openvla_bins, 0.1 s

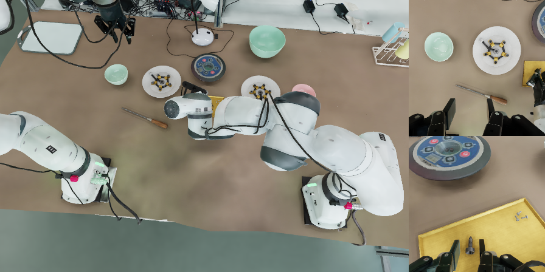R -29 -177 1193, 27 -22 94, 90 41 -16, 31. L -310 -365 875, -2 40 92, 100 7 -1, 46. Camera 1044, 1 -40 -92

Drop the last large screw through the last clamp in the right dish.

129 128 128 126 129 129 0 128 128 128 128 128 128 132
